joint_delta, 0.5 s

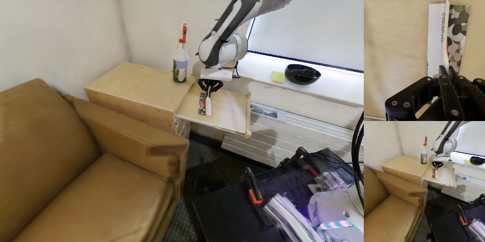R joints 4 43 -2 -106 -1 149 31, 638 26 35, 1 -1 -100, 48 88 0, 9. Camera 64 412 486, 66 -28 -70, -35 -94 4

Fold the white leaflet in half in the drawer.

R543589505627505451549492
